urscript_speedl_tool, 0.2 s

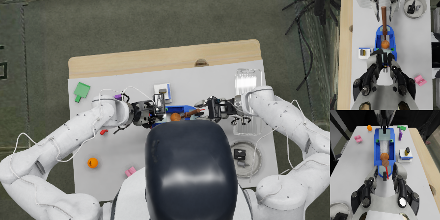R 119 1499 239, -93 37 -10, -11 -1 99, 40. L -21 1459 222, 71 70 7, 12 -2 -99, 11. Camera 1625, 0 99 16, 100 0 0

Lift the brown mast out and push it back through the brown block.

speedl(in_tool([-0.001, -0.001, -0.001, 0.01, -0.01, -0.01]), a=5) # right
rq_move(169) # right
speedl(in_tool([0.031, -0.001, 0.009, 0.03, -0.17, 0.00]), a=5) # left
rq_move(255) # left
